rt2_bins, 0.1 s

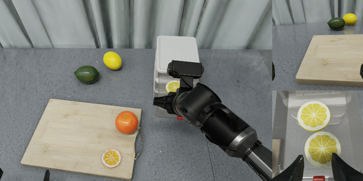R 362 -104 147, 59 -3 -81, -6 -100 -1, 31. L 181 289 77, 99 5 -13, 4 -100 -8, 106. Camera 2 4 653, 62 2 -78, 3 -100 0

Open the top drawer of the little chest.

0 128 128 128 128 128 128 170 128 128 128 128 128 128 0
